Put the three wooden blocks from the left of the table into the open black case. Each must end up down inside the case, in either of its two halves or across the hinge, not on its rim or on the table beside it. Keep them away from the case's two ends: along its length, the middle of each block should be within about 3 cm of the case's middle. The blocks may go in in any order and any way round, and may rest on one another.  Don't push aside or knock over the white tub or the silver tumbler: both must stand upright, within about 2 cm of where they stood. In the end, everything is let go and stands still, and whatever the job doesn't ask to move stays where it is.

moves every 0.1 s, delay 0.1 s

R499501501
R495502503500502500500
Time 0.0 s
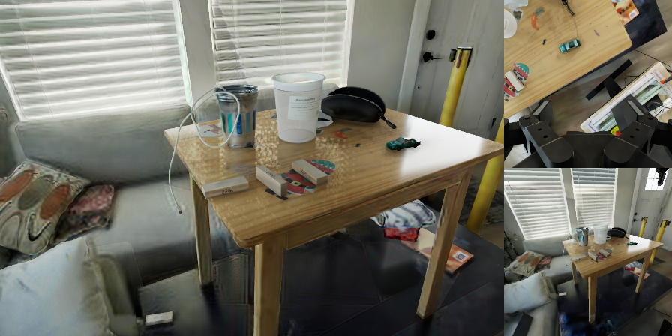C527 R589492378498600502600502491085

R489505507500504500500
R483508511499507500500
R477512514499509500500
R470515515499511500500
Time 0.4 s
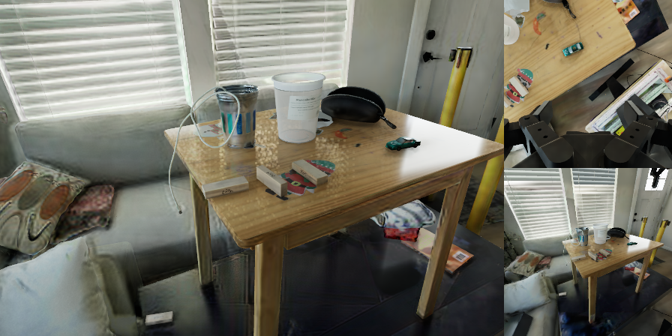C527 R585494381498600501599502485085

R464518515500512500500
R458522515499513500500
R453526514499515500500
R448530511499516499500
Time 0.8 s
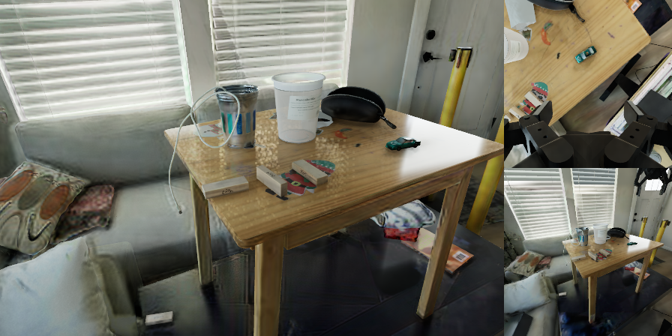C527 R571501387498600501595502469085

R444534507499517499500
R441538503499517499500
R439542498499517500500
R439544493499517500500
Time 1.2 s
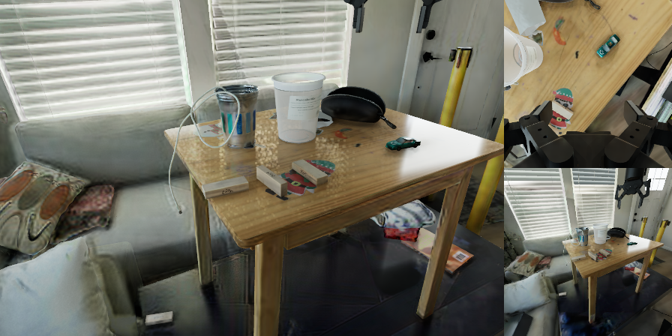C527 R553511390499600501588501452085

R439547487499517500500
R440548482499517499500
R443549478500517499500
R447549475500516499500
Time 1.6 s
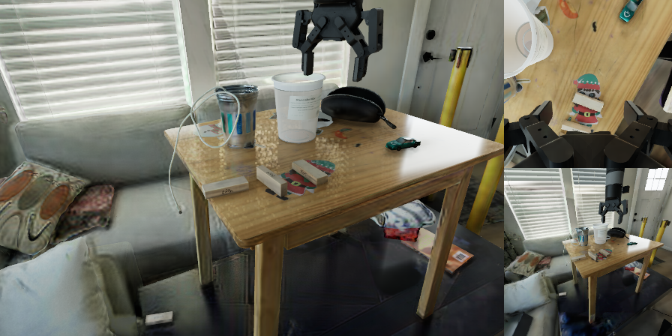C527 R531528387499600500575501434085

R452548472500515499500
R457545471499513499500
R464540472499512499500
R470535474500510500500
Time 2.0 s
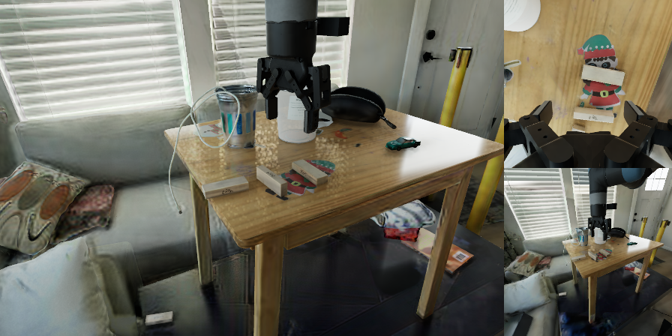C527 R512545377500600500561500420085

R477529478500508500500
R484523483500506500500
R491515489500504499500
R497508494
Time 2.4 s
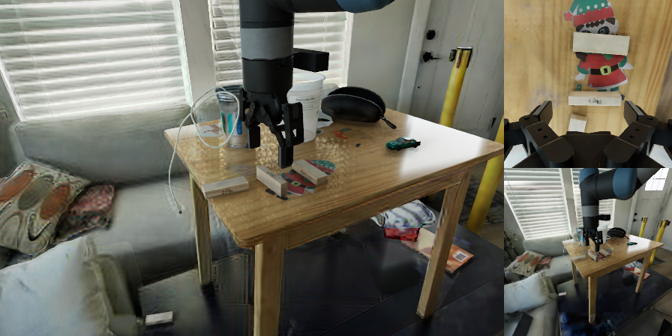C527 R503556370500600500551500414085

R500503497
R501502499
R501502499
R501502499
R501502499
R501502499
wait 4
R502509499
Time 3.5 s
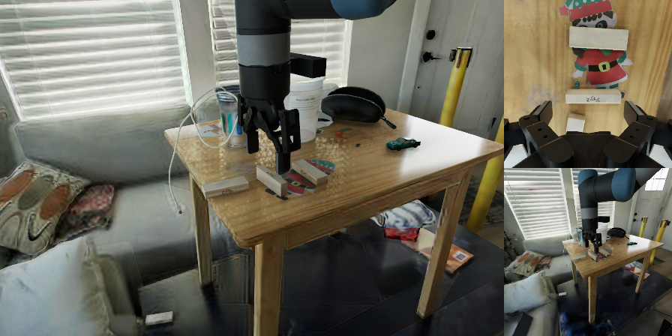C527 R502557368500600500550500413085

R505523497
R506529497
R504519498
R501506500
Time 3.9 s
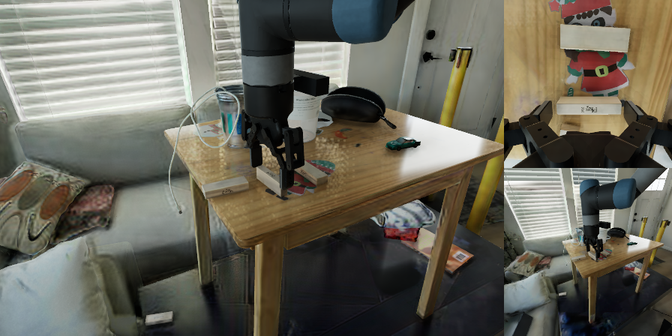C527 R503564367500600500550500413085

hold
hold
hold
R500499500500500500468
R500498500500500500468
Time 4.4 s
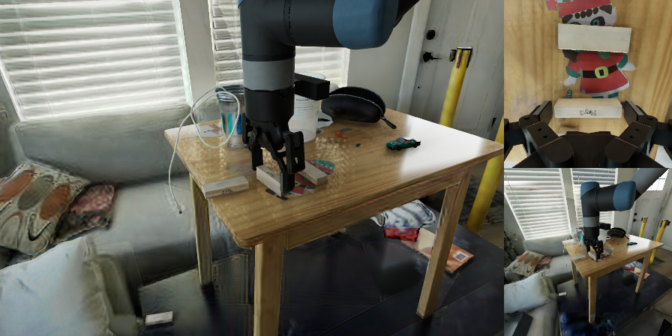C527 R503565367500600500550500413084

R500497500500500500471
R500496501500500500481
R500490501500500500481
R499484501500500501481
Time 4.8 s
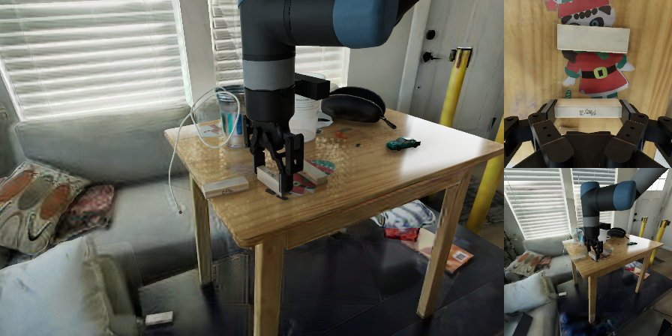C527 R504565367501600500550500413072

R499480501
R498483501
R498488501
R498493501
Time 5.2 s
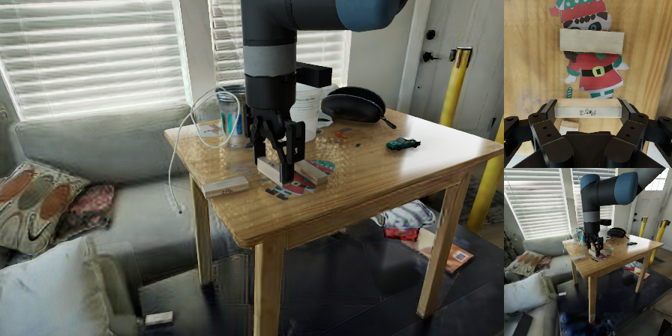C527 R504560367501600500550500413072

R499495501
R498496501
R498496501
R499497500
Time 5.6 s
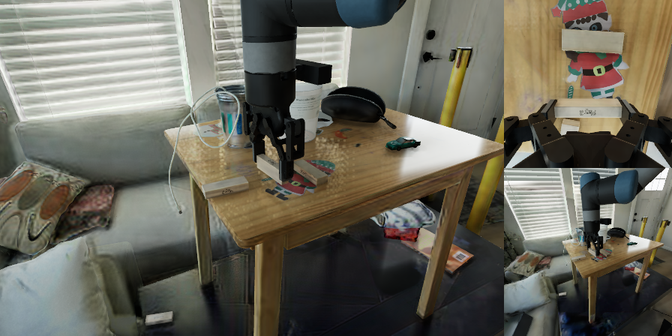C527 R504560367500600500550500413072

hold
hold
hold
hold
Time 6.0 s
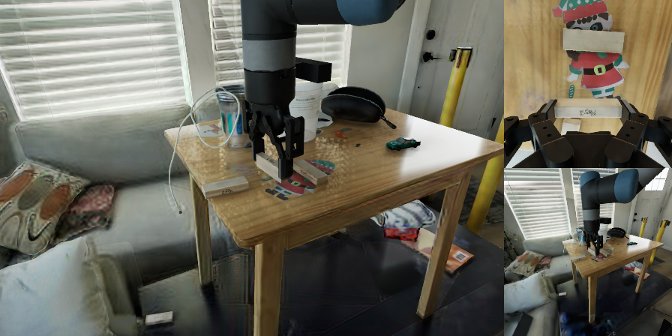C527 R503559367500600500550500413072

R506497506
R523488521500498500490
R547477539500497500490
R568469551500496500490
R582467552500496499490
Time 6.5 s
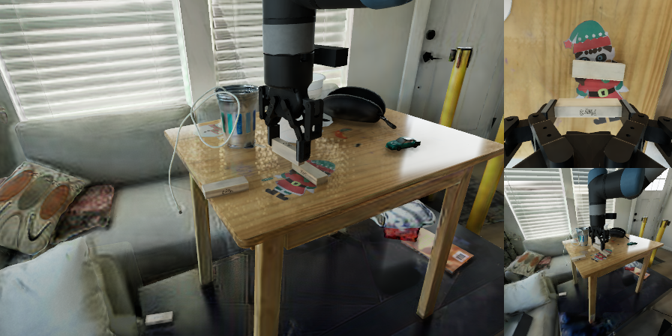C527 R514553376500600500552500415072

R587468546500495499490
R583473535500495500490
R569480524500496500490
R545489513
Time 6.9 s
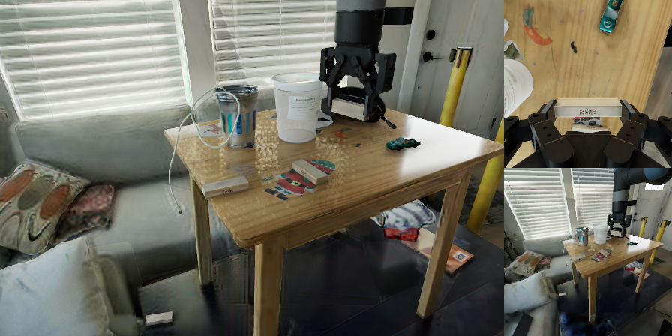C527 R545542392500600500557500418072

R521496505
R505500500
hold
hold
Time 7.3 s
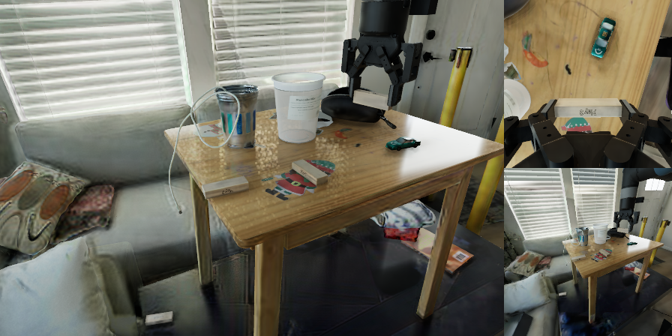C527 R553540394500600500558500418072

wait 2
R501499506500498500490
R500495524500495500490
R500490547500491500490
R501486569500487500490
R505484582499484500490
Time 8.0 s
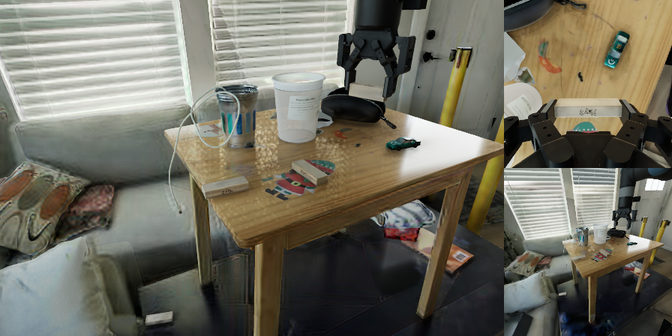C527 R553537405500600500564500423072

R510485589499482500490
R515487587500482500490
R518490578500484500490
R518492563500488500490
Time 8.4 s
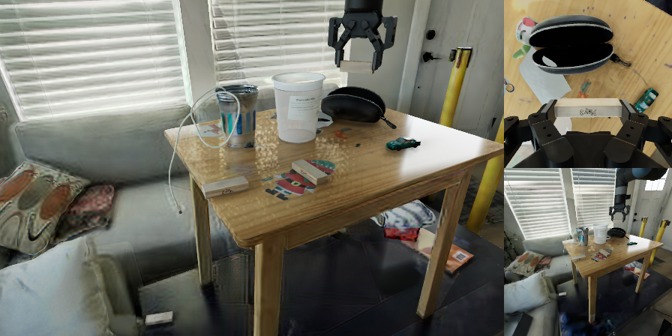C527 R557532436500600500579500439072

R513496540499492500490
R506500518500496500490
R502502505
R500502501
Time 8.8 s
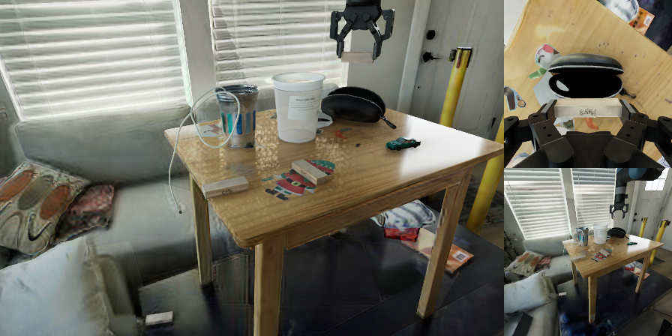C527 R561530449500600500585500447072

hold
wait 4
R499521504
R498565508500502500490
R499603507
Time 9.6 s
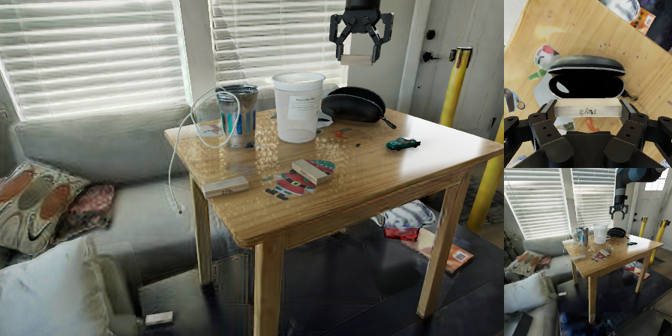C527 R561531449500600500585500447072

R501595502500503500490
R502551499
R501514499
hold
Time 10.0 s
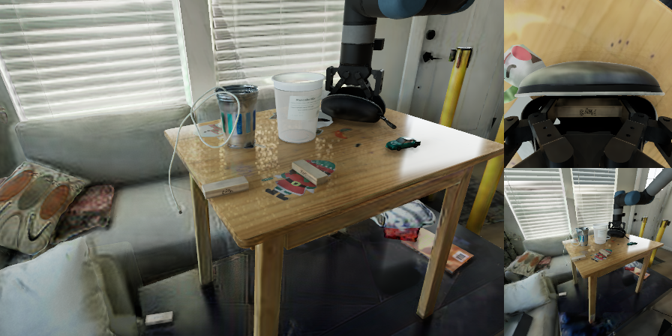C527 R561562451500600501583500445072

hold
hold
R501500499499500500514
R501500499499500500513
R500499500500500500513
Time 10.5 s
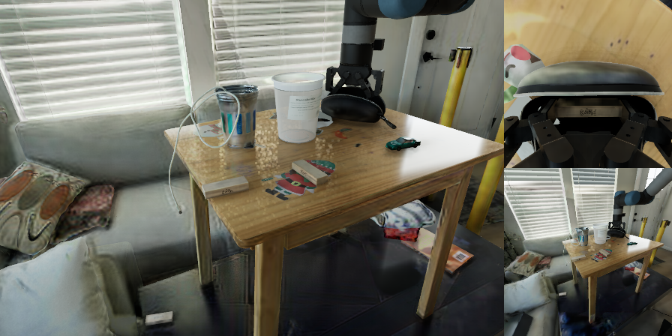C527 R561562451500600500583500445076

R500499501500500500506
R500493500
R500487500
R500482501
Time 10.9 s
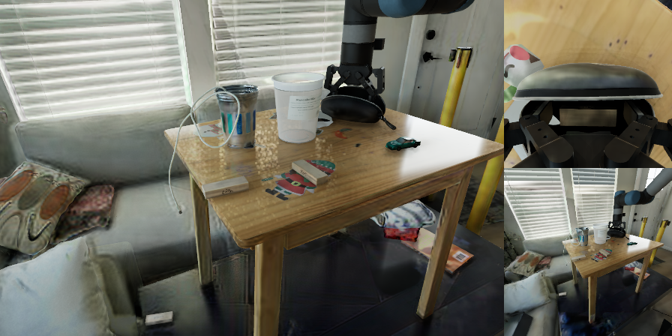C527 R561561451500600499583499445085

R499481501
R499481501
R499484501
R500484501
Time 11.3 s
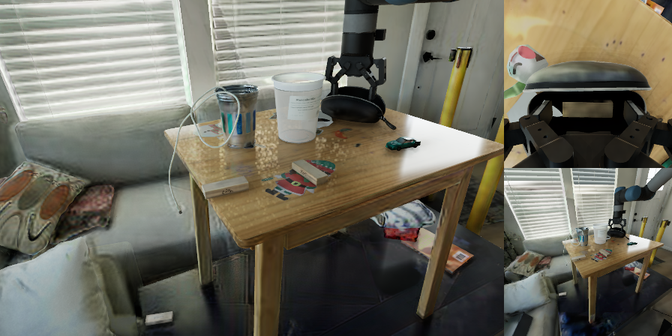C527 R561556451500600499583499445085

R500482501
R499480501
R499480502
R499480502
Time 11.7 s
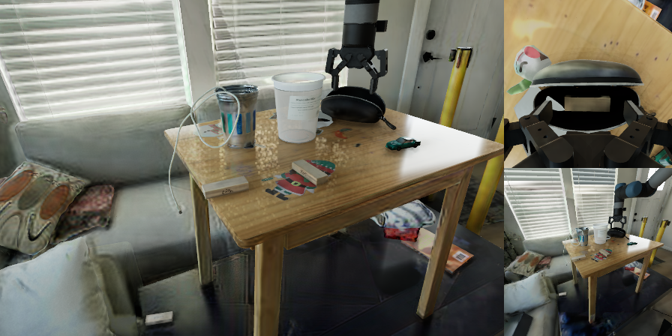C527 R561551451500600499583499445085

R499483501
R499489501
R499494501
R499496501
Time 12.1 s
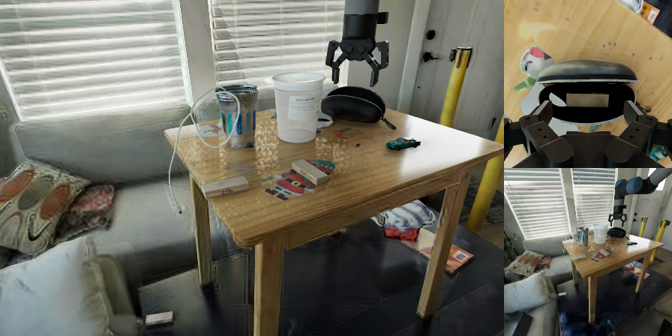C527 R561547451500600499583499445085

R499496501
R500496501
R500498500
hold
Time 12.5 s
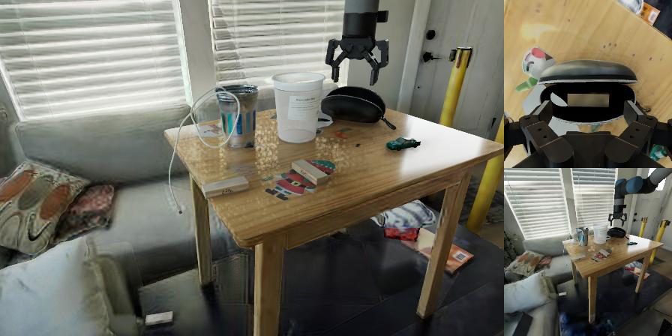C527 R561546451500600500583500445085

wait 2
R499499494500501500500
R496497477500505500500
R492495453500511500500
R491494432500516500500
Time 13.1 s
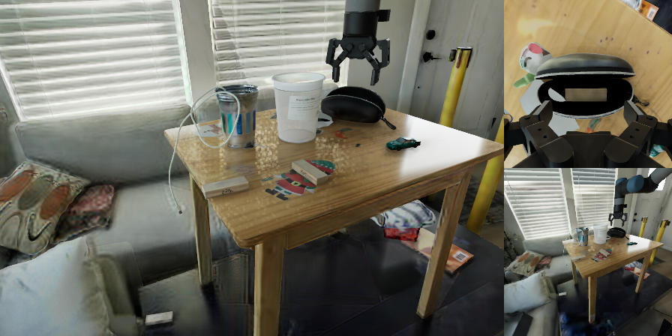C527 R561545448500600500582500443085

R492495418500519500500
R496498410501520500500
R500501411501520500500
R504504419500518500500
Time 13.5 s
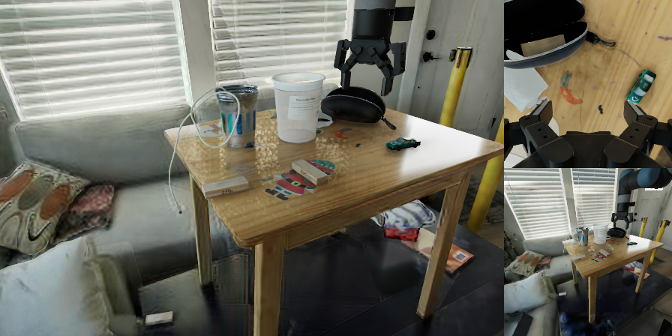C527 R558544416500600500565500424085

R506505436500514500500
R505504458500509500500
R502502482500504500500
R500501495
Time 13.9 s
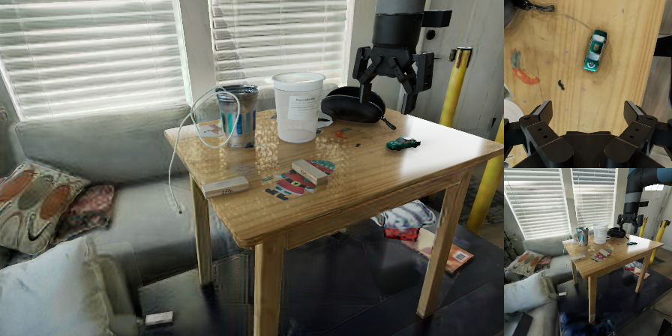C527 R559545395500600500552500415085

hold
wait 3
R492503498
R470509491500502500500
R442517480500503500500
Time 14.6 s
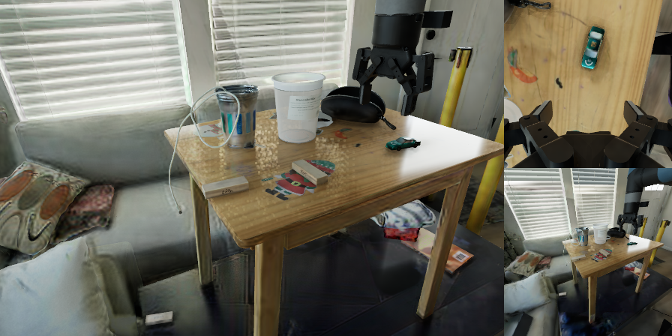C527 R557546394500600500551500414085

R422525467500505500500
R417529458500504500500
R426528457500504500500
R450521468
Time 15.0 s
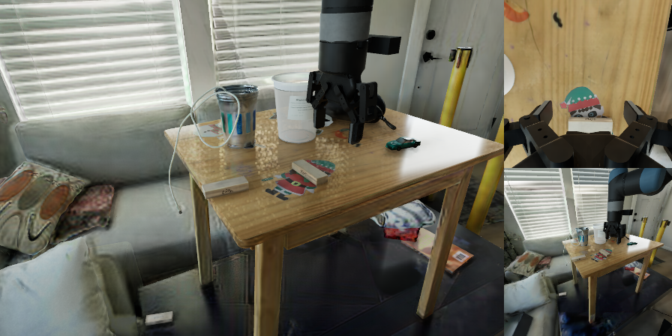C527 R534553384500600500547500412085

R477510484
R494503496
hold
hold
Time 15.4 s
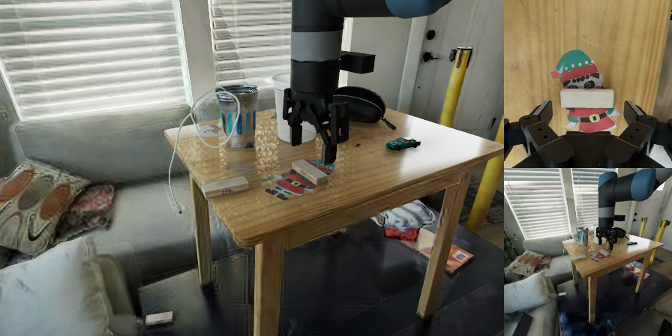C527 R521558375500600500546500411085

hold
R499510501
R499528501
R500535500
R501523500
R501508499
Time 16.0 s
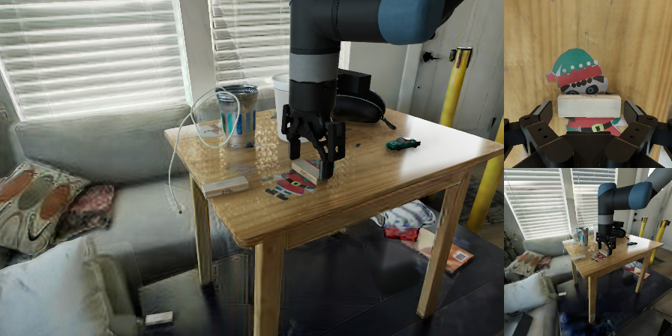C527 R521566376500600500546500411085

hold
hold
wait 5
R500499500500500500469
R500499500500500500469
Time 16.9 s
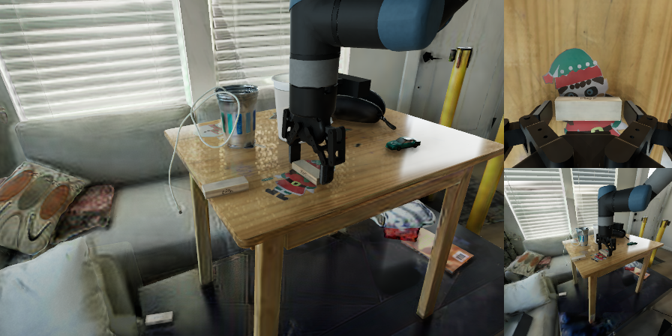C527 R521567376500600500546500411084

R500497500500500500471
R500496501500500500481
R500490501500500500481
R500485501500500500482
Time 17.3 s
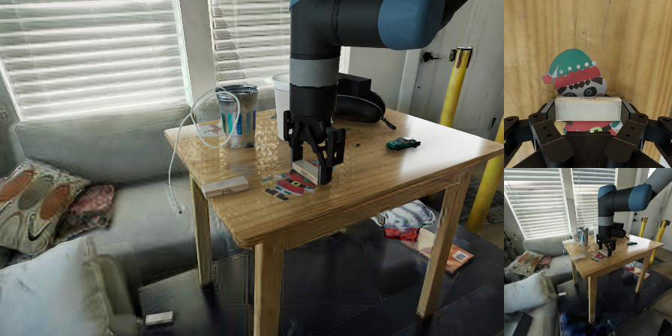C527 R521567375500600500546499411072

R499481501
R499483502
R498489502
R498494502
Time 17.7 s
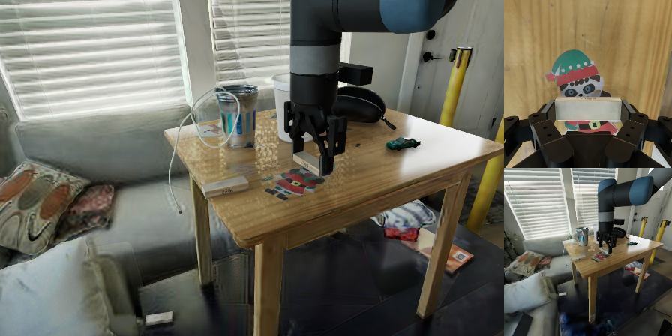C527 R522562375501600499546499411072

R498496502
R498496502
R499497501
R499498501
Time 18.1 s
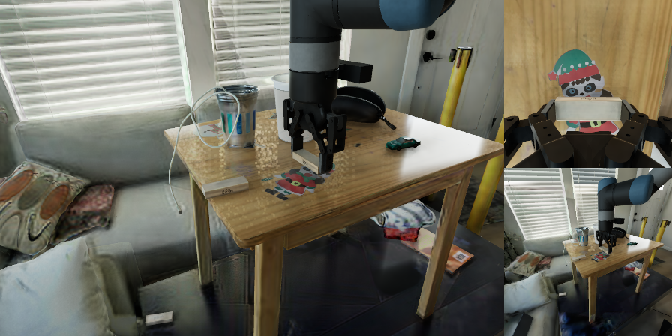C527 R521562376501600499546499411072

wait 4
R507494506
R525482522500498500490
R548466539500495500490
R567456548500493500490
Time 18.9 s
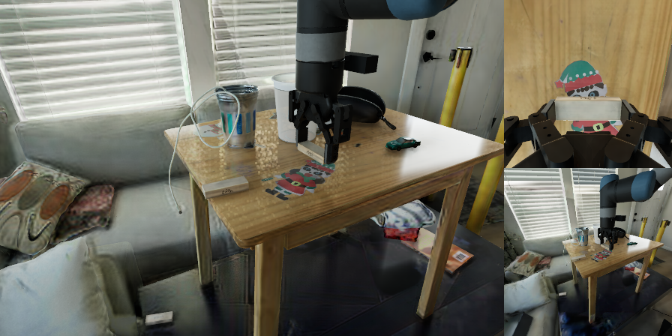C527 R526557381500600500547500412072

R574455544500493500490
R569462534500494500490
R548476520500496500490
R523490508
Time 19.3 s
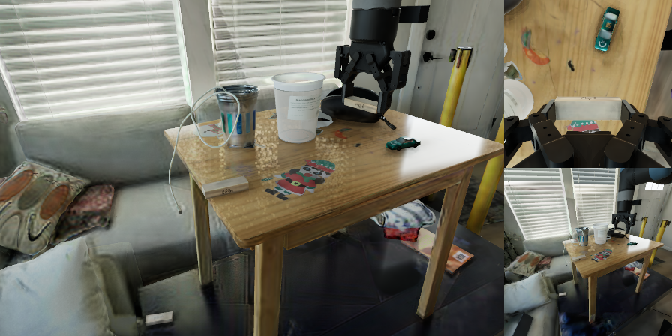C527 R551542395500600500554500416072

R506499501
R501501499
R501502499
R501501499
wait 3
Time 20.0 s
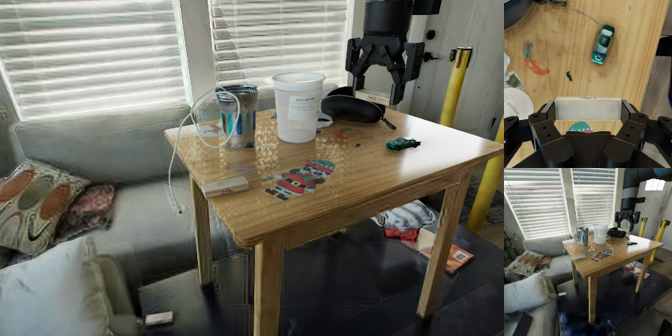C527 R555540396500600500555500416072

R499500506500499500490
R498499523500495500490
R498499546500490500490
R500500567500486500490
R503502580500483500490
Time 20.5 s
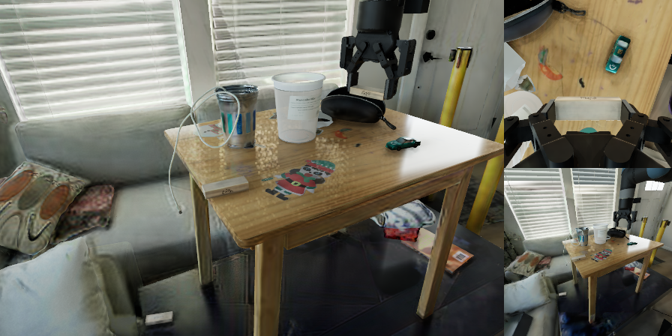C527 R554540407500600500561500421072

R507504586500482500490
R511507585500482500490
R514509577500484500490
R513509561500487500490
